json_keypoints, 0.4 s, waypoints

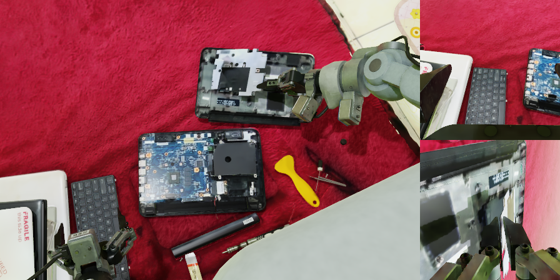R 436 -230 66, 48 62 -62, 36 50 78, 7. L 302 198 226, 80 -14 -58, -16 -99 1, 101. Camera 101 56 1192, 23 -11 -97, -43 -90 0
{"right": {"points": [378.2, -305.0, 140.6, 430.7, -237.0, 55.7, 440.4, -223.6, 76.7]}, "left": {"points": [205.1, 214.8, 295.6, 291.6, 138.4, 226.7, 311.4, 258.2, 225.7]}}

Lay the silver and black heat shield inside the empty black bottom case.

{"right": {"points": [368.8, -311.2, 120.9, 414.3, -252.0, 23.0, 435.0, -223.9, 64.9]}}
